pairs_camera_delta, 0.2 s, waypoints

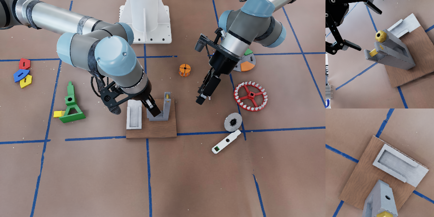R -47 -23 713, 18 30 94, -53 -77 35, 87. L 120 -34 692, -45 77 46, 22 -40 89, 88. Camera 804, 4 -43 -90

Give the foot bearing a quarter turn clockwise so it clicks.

R: position x=+2 y=+4 z=+21 rotation rx=+0.1 ry=-0.1 rz=+0.0 grip=+1 | L: rotation rx=+0.0 ry=+0.1 rz=+0.0 grip=-1
